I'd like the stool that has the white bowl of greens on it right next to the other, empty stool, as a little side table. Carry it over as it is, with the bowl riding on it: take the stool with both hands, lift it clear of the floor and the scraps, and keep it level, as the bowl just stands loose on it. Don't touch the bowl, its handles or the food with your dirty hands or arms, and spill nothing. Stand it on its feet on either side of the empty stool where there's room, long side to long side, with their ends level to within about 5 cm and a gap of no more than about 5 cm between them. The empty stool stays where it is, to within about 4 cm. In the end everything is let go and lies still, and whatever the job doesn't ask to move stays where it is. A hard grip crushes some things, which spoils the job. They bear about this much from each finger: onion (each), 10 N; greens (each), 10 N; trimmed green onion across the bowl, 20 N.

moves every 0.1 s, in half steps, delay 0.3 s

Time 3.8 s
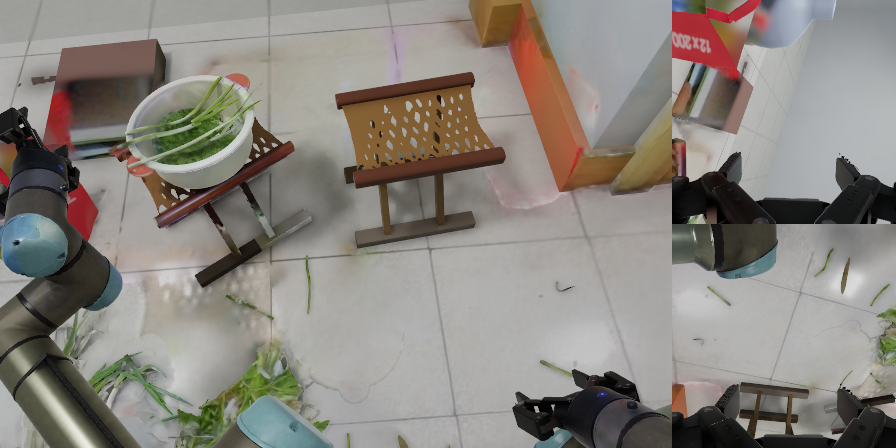C562 R562699287486588545405501469087 L361675397466526591473405517087

L503636508518538518500
L512630497516532518500
L515618488512528515500
L516600484510522513500
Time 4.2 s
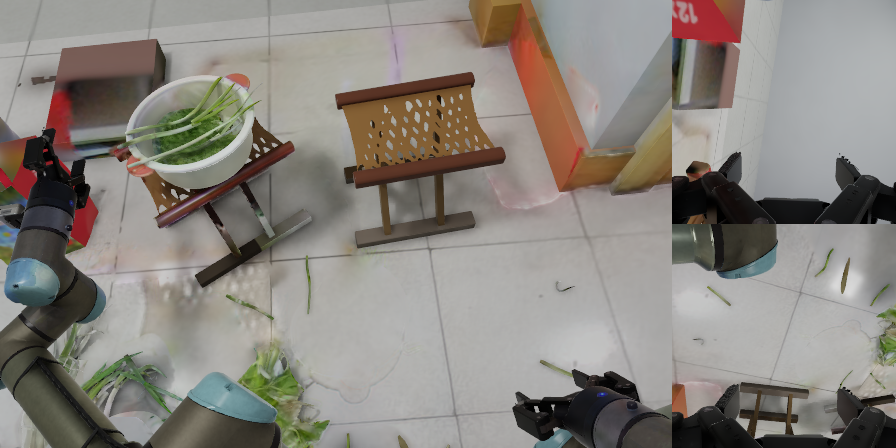C562 R562699287486588545405501469087 L358699405490509599488401508087

L512576484505518509500
L507548489503510508500
L501522496500504504500
L500508498
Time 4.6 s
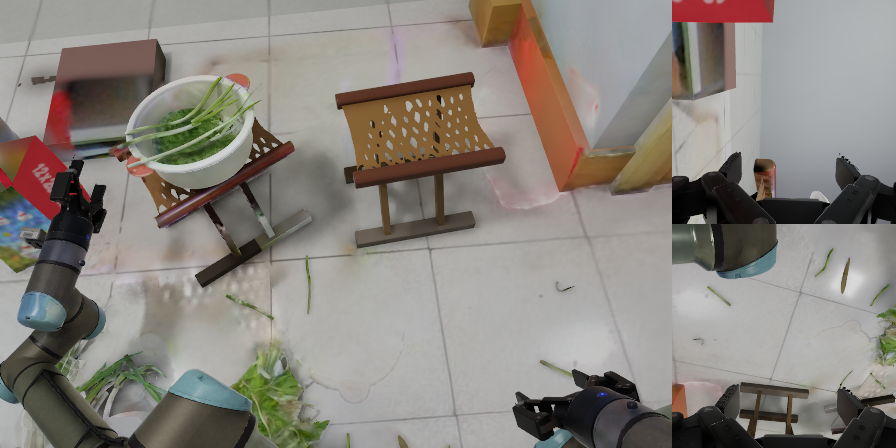C562 R562699287486588545405501469087 L361719403507501600497400501087

L500504500
L500504500
hold
hold
